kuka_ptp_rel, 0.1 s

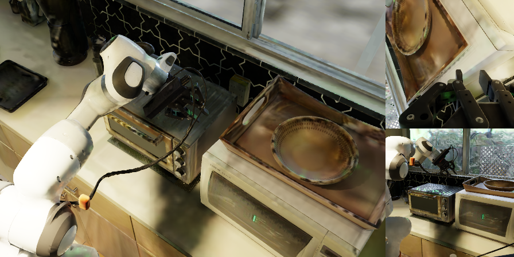R joints 40 -22 -22 -112 -53 105 -24, 551 -47 672, 41 -57 -71, -60 41 -68, 33. Camera -81 -605 1579, 48 45 -75, 68 -73 0

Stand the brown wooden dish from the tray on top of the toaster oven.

PTP_REL {A1 -0.23, A2 0.21, A3 -1.40, A4 0.52, A5 0.41, A6 1.19, A7 -0.85}
GRIP(33.0)
